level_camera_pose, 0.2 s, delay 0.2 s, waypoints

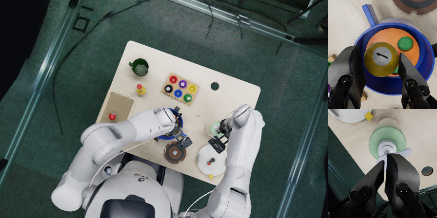R 263 1245 2, -20 97 -17, -65 1 76, 0. L 55 1381 -2, 26 94 -20, -81 11 -57, 40. Camera 1535, 0 100 8, 100 0 0
R566811251480597483435501576000 L514845249526594480419511443040

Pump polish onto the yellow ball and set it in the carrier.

L508852249512598487409506460000
